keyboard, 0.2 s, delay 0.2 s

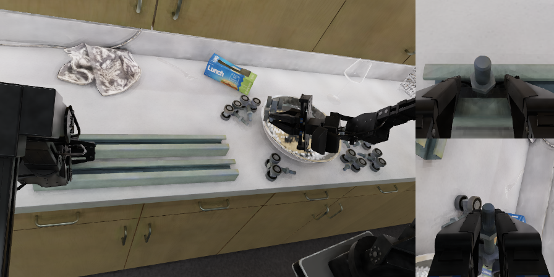R 360 535 592, -75 51 43, -35 -85 40, 11. L -179 660 481, -21 53 82, 97 1 25, 40. Camera 710, 23 73 64, 96 -30 0

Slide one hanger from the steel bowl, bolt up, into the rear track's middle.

R> a5 f5 w1 k12 e12 j13 x11 L> a1
